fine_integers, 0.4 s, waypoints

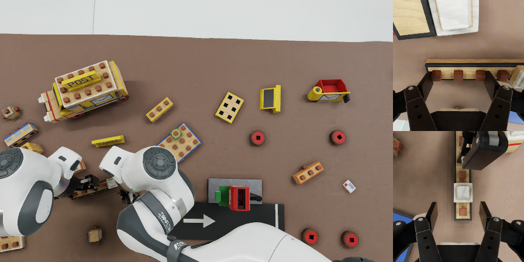R 412 236 65, -16 48 -86, 96 29 -2, 61. L 381 357 25, -24 -7 -97, 29 -96 0, 77. Camera 450 10 878, 15 -2 -99, 0 -100 2
41176,23576,6503,-16037,-21413,-4151,6069,38149,35696,2514,30496,4465,-3950,7698

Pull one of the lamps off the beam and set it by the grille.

41644,24113,6386,-15989,-21594,-4310,6160,38165,35695,2517,30496,4481,-3950,3680
